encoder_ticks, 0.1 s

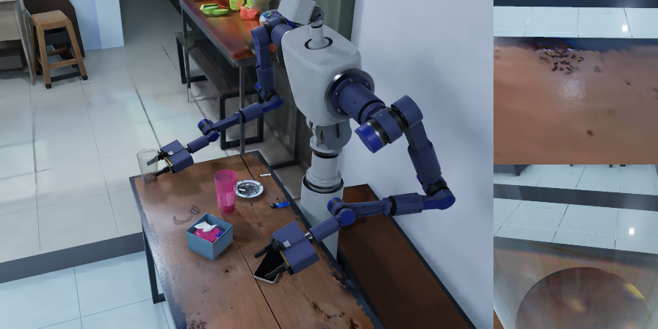R joints -95 67 83 -103 7 6 13, 549 -336 63, 96 17 -24, 18 -98 0, 81. L joints 108 94 -80 -121 23 26 -16, 369 425 171, 92 0 -38, 0 -100 0, 82. Camera 804 1474 1305, -28 -78 -56, -94 34 0
964,2809,2990,879,2131,2121,2192,81,3282,3116,1143,668,2312,2340,1865,82

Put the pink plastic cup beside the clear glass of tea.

883,2781,3032,763,2147,2160,2197,82,3282,3116,1143,668,2312,2340,1865,82
